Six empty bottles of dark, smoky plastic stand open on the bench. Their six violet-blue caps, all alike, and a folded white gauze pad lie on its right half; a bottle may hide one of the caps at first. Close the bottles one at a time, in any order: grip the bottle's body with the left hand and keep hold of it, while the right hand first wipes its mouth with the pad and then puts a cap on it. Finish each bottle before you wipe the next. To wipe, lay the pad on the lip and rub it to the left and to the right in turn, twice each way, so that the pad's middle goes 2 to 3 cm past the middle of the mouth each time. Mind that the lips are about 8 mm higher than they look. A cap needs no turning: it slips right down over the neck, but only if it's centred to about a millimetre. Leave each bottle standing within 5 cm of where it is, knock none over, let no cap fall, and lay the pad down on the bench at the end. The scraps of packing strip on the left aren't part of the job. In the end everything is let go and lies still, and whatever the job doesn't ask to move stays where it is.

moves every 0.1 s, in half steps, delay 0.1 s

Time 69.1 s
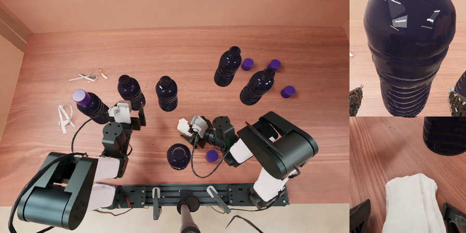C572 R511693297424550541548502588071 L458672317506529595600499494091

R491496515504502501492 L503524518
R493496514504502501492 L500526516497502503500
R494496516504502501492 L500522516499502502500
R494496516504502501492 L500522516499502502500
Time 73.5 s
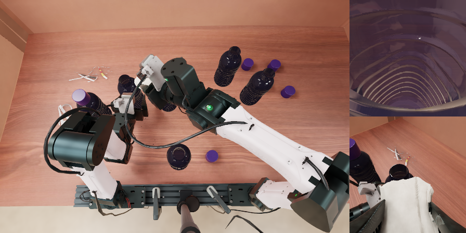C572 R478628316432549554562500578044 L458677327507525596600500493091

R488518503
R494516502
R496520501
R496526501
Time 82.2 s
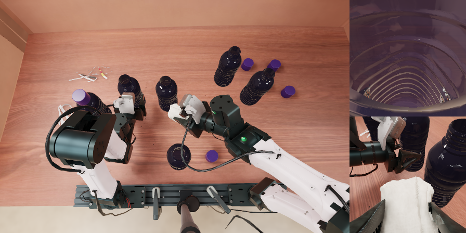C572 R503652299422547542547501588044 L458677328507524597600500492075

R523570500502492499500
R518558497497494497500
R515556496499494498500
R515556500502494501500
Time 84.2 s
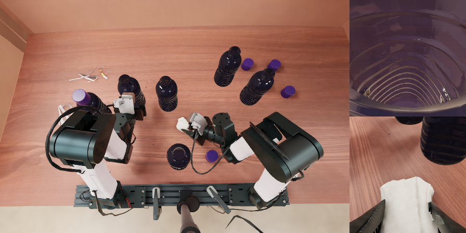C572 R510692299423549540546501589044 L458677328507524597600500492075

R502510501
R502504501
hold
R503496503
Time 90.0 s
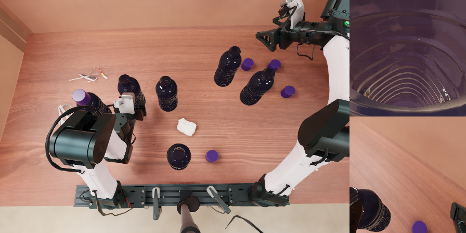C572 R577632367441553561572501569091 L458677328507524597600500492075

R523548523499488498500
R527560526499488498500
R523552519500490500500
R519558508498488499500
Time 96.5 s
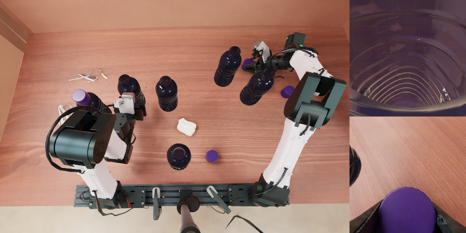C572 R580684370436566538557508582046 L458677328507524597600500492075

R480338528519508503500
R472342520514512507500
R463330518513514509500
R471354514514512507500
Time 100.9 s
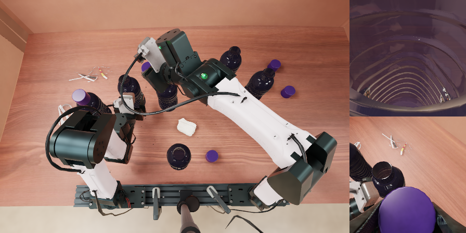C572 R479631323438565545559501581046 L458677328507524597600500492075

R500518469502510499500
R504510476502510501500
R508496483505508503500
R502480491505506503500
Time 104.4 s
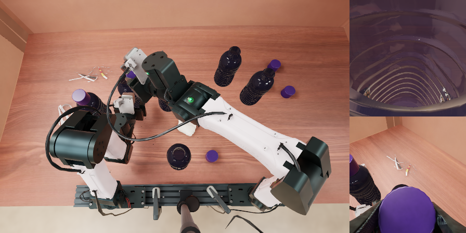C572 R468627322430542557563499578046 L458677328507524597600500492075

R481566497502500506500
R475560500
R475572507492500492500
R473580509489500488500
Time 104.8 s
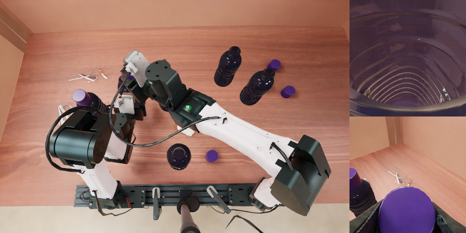C572 R465628322427535559562499578046 L458677328507524597600500492075

R474562511492500492500
R476538510495500497500
R478530512
R478532512495502497500
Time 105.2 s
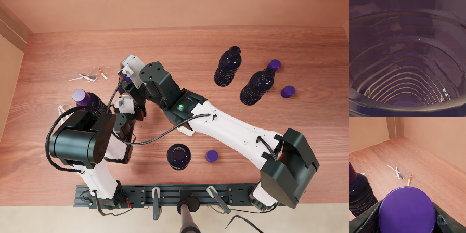C572 R463632324428537558562499578046 L458677328507524597600500492075

R478538512493502496500
R482540509493500496500
R487540505492500494500
R490540503492500494500
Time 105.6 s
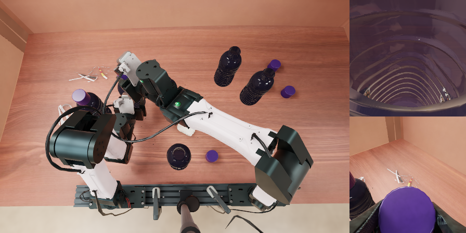C572 R460632325428536559563499578046 L458677328507524597600500492075

R492540502492500494500
R494542502492500494500
R494544502492500494500
R496538499492500494500
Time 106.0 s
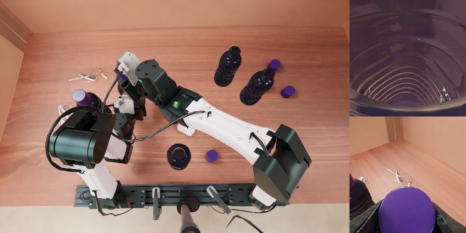C572 R460634326428537559563499578046 L458677328507524597600500492075

R498522499
R498508499
hold
hold
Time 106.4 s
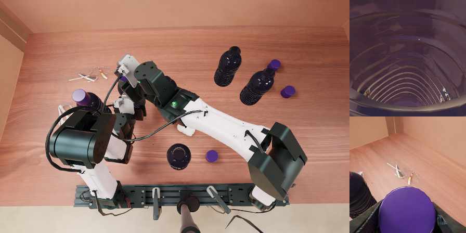C572 R459637326429540558563500578046 L458677328507524597600500492075

hold
R493502504
R486506508
R486510508
R489510507
R495506505499500498500
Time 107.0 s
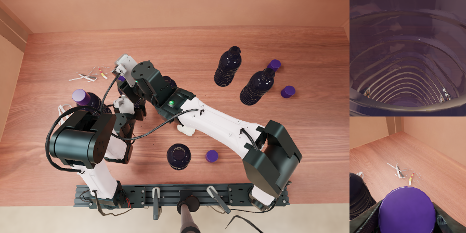C572 R457639327429540557563500578046 L458677328507524597600500493075

R497504505497500497500
R497508505493500489500
R499512504488500485500
R499516504485500481500
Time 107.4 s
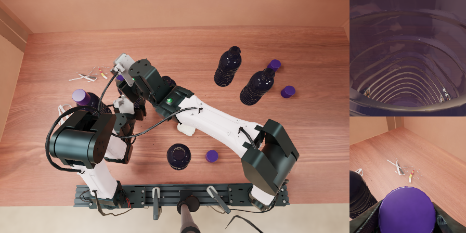C572 R457639327431545556563500578046 L458677328507524597600500493075

R499516502485500481500
R501522502485500481500
R501528502485500481500
R500526500490500486500
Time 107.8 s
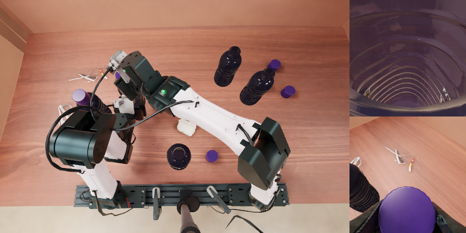C572 R457641327437559551563500578046 L458677327507524597600500492075

R500528500494500491500
R502528499494500493500
R502526499497500495500
R502524499497500495500
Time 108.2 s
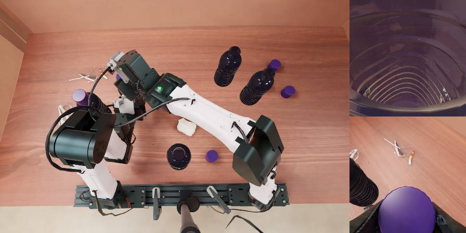C572 R457644327440563549563500578046 L458677327507524597600500492075

R502520499
R502516499
R502510499
R502506499
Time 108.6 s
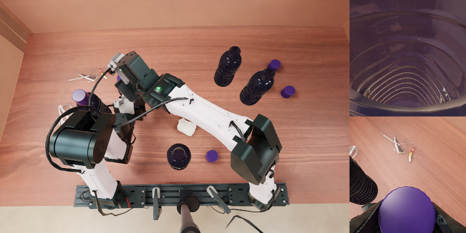C572 R457646327440564549563500578046 L458677327507524597600500492075

R502506499
R502506499
R502506499
R502506499
R502506499
R502506499
R502506499
R502504499
R502504499
R502504499
hold
R502502499499500498540
R502498499499500498540
R500496500500500500526
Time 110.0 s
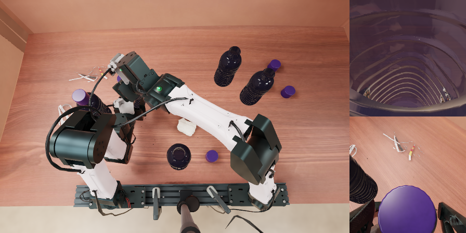C572 R457647327441565548563500578086 L458677327507524597600500492075

R499492502501500502506
R497492503
R497492503
R497492503
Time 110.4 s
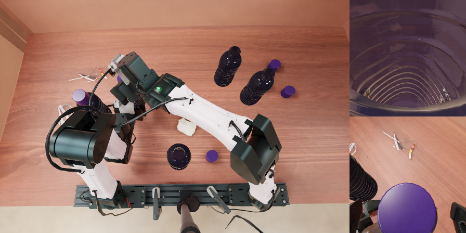C572 R458647327441565548563500578091 L458677327507524597600500492075

R497492503
R497490503
R497490503
R497490503
R498492501
R500496500
hold
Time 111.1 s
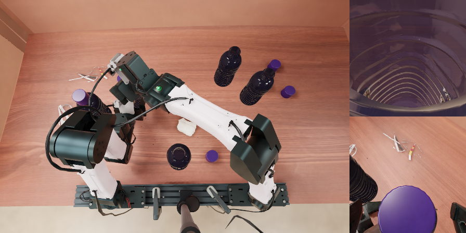C572 R457646327441565548563500578091 L458677327507524597600500492075

hold
R517484485 L500498500500500500517
R534468472 L500494500500500500517
R553454457 L501488496502500499510
R567436447 L501474498506500498500
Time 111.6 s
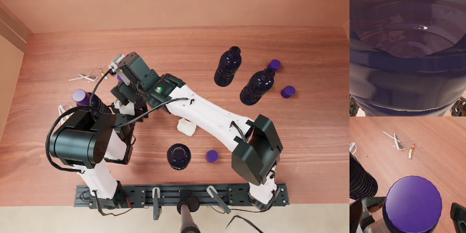C572 R459646325442566547563500578091 L458679326507527596600500492091

R570426444 L500472494
R552450460 L500468500508500498500
R538472470 L501462496508500500500
R531494475 L503456487508500500500
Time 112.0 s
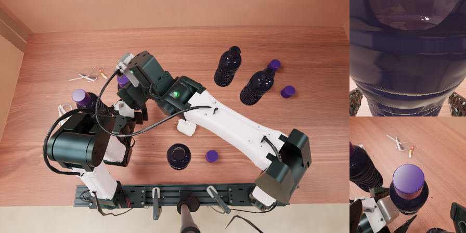C572 R467634319440563549563500578091 L458681323507532594600500492091

R538496470 L500448475508500498500
R545480466 L500432475514500498500
R561468455502498501500 L502424475516500498500
R573464446503498505500 L502426475514500498500
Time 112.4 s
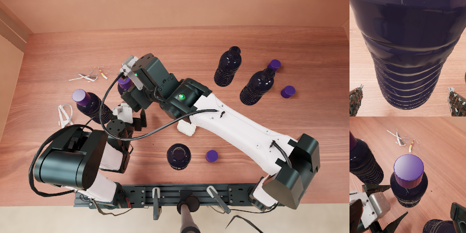C572 R472634315441565548563500578091 L457681315507539592600500492091

R568474451 L502430483514498498500
R571484455505496505500 L503430497520498497500
R577498455505496505500 L503436505520498497500
R580504457505494503500 L503446505516500498500
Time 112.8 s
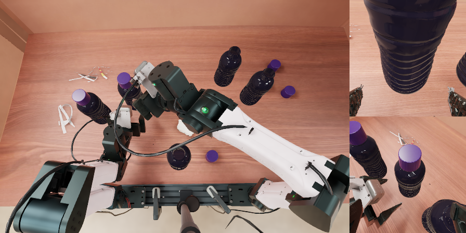C572 R482630307439562549562500578091 L457678310507541591600500493091

R583514468505494505500 L502442501516500500500
R582528474506492507500 L503438497516500500500
R571538479503492503500 L504440499518500499500
R561552486503490503500 L509440502518502499500
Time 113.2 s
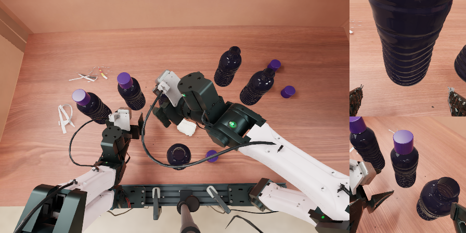C572 R493631304436558550562500579091 L457677307507544590600500492091

R554562494503488505500 L513448501516502498500
R559574495503488503500 L515446500516502498500
R553580488501486502500 L518448506518504497500
R547580484503484503500 L523452510518504497500
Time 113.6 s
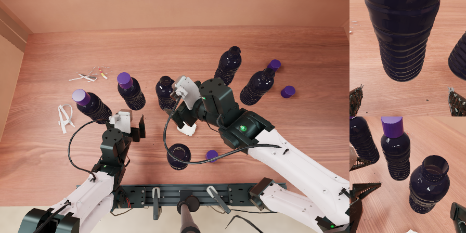C572 R502642306433555550560500580091 L459675304509545589600500490091

R545582482503484503500 L525458510516506498500
R543586474501486504500 L529458507516508498500
R539588467501486502500 L531458506516508498500
R534584464501488502500 L531454506516508498500
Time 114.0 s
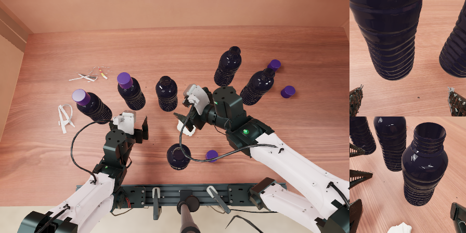C572 R508653306429551549556500583091 L463675303513545588599500485091

R531586461498488501500 L532456504515510496500
R532592457498488501500 L536452505517512495500
R528586458496490499500 L535452507519510495500
R529588453494492500500 L539454508517512495500
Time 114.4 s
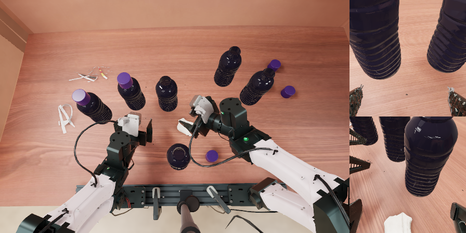C572 R512664302426548547553499585091 L468675302519546587598501478091

R527586454496492501500 L543452507517514494500
R522590459494492500500 L548450510517516494500
R514590465491494496500 L551448512519518493500
R502576477493496496500 L551446514519518493500
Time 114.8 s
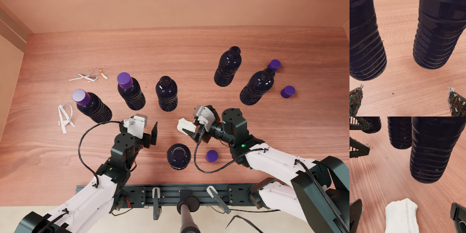C572 R513675300424546546551499586091 L474675300526546585596501471091

R497570482493496496500 L550442516519518493500
R497560482493498496500 L550438518518516491500
R497554482493498496500 L551434522520516491500
R502534483 L548436535522514490500
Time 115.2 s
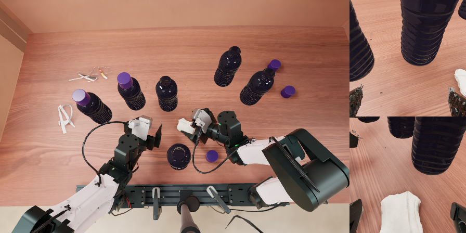C572 R512683300423546545550499587091 L478676298531547583594500465091

R506522484 L544440542524512490500
R504510484 L537442538522510490500
R505508486 L532446537523508492500
R507508486 L531444539524506490500
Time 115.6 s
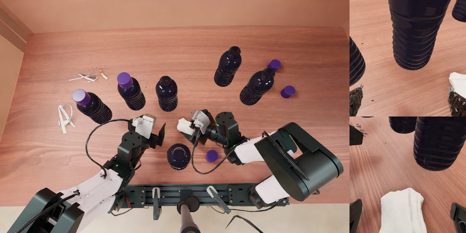C572 R512685300424547544550500587091 L481676301533545583593500463091

R507508486 L531448539523506492500
R507508486 L529450538521506493500
R505506488 L529446540523506492500
R502502493 L530446542523506492500
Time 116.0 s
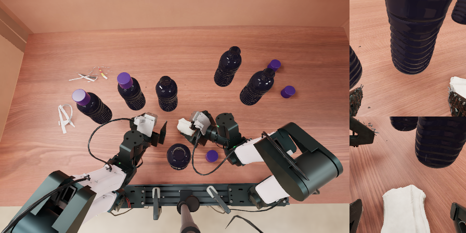C572 R512686298424549544550501587091 L482677303534543584593500462091

L527448540523504492500
L526446535523504492500
L523444531521504493500
L520442530521504493500
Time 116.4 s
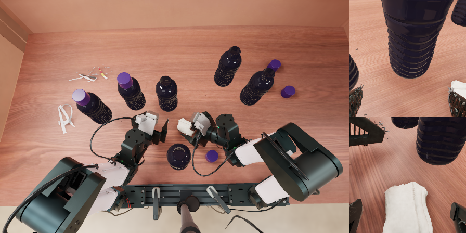C572 R512687298424549543550501586091 L483678304535542584592500462091

L520440530521504493500
L522442529521504493500
L522442529521504493500
L516450523517504494500
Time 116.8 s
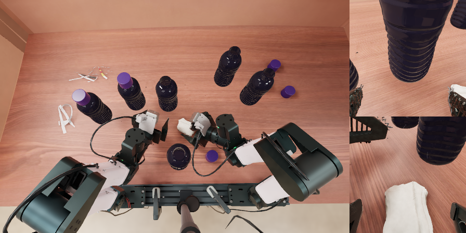C572 R512687298424549543550501586091 L484676306535539585592500462091

L511470510510504497500
L507478504508502498500
L503488503
L502494501
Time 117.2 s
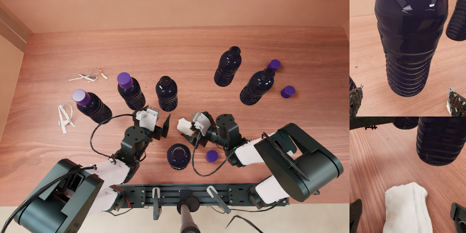C572 R512686298424549544550501586091 L485672308537534586592500460091

L502496501
L502496499
hold
hold
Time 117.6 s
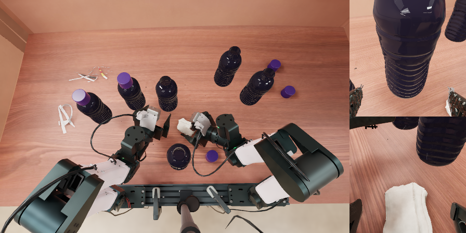C572 R512686298424549544550501586091 L486671308538534586592500460091

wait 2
R496510501500498500495 L503504512501500498500
R490522501500498500495 L510508522503500497500
R488536501498498499492 L511524526500500500500
R490548501493500496492 L508536525496500501500
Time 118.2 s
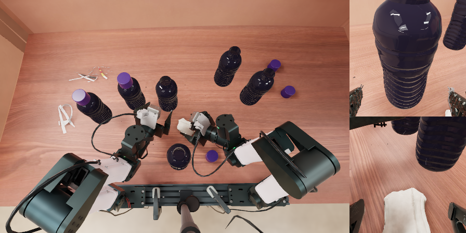C572 R511687298423546544549499587084 L488669311539528588592500460091

R491538506495502497492 L506534523498500501500
R490530511498502499492 L506532523
R492518510498500499492 L507534521497500503500
R495514512498500499492 L507530521498500501500
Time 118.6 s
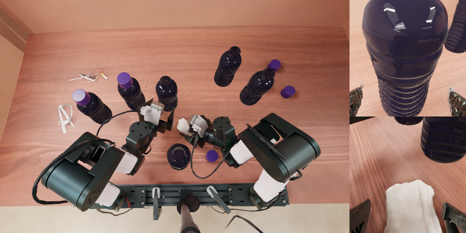C572 R510691297424548543549500587071 L490671316539525589592500460091

R493508512500500500492 L506530521
R495508512498500499492 L503532520497500503500
R495508512498500499492 L503528518
R495506512498500499492 L503528518497500503500
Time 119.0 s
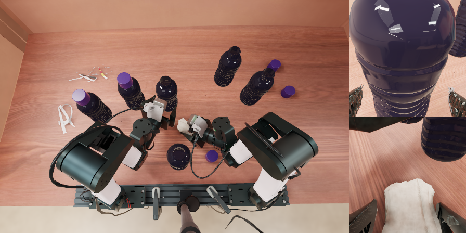C572 R510691298424548543549500587058 L492673319539523589592500460091

R496506507500500500492 L500528516496500501500
R501508502498500499492 L500528516498500501500
R500504500500500500492 L500530515
R501500502500500500492 L497530513
